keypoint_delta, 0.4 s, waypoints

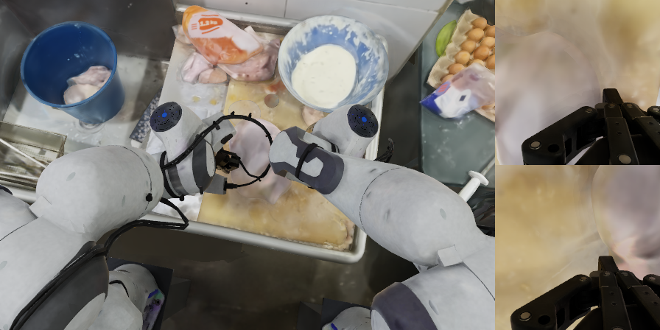R 117 1028 284, -28 96 6, -94 -29 16, 1. L -56 1035 252, 30 95 -7, -94 30 18, 1. Camera 1345, 0 97 25, 100 0 0

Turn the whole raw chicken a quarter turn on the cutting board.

R493502515489497500498499499 L532492483498501503498502503
